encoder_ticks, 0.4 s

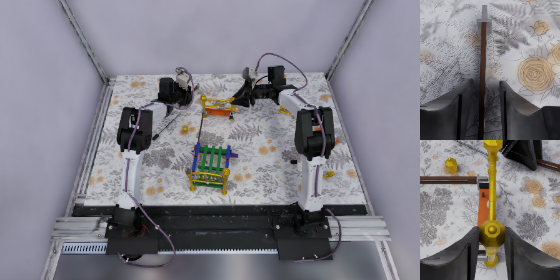R joints 8 128 99 -12 -69 -40, 495 -76 143, 12 97 -22, 99 -12 1, 25. L joints -11 142 99 17 22 11, 624 131 23, 75 -53 -40, -58 -81 -1, 27. Camera -180 10 949, 51 2 -86, 0 -100 -2
2143,3500,3169,1911,1260,1598,25,1921,3668,3178,2246,2301,2168,27

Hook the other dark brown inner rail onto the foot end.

2142,3502,3170,1909,1263,1597,0,1921,3668,3179,2245,2301,2167,0
